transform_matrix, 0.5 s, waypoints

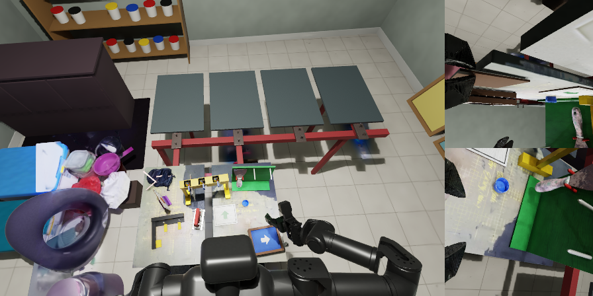R 311 -263 162, 55 17 -82, 29 -96 -1, 63. L 57 30 8, 62 -74 -26, 17 -20 97, 10. Camera 66 -2 1351, 48 0 -88, -4 -100 -2
right matrix: 0.784 0.290 0.549 0.311 0.234 -0.957 0.171 -0.263 0.575 -0.006 -0.818 0.162; gripper: 0.063
left matrix: 0.763 0.171 0.623 0.057 0.646 -0.196 -0.737 0.030 -0.004 0.966 -0.260 0.008; gripper: 0.010

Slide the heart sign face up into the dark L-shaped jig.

right gripper: 0.062
left matrix: 0.763 0.182 0.620 0.056 0.646 -0.205 -0.735 0.032 -0.006 0.962 -0.274 0.028; gripper: 0.000
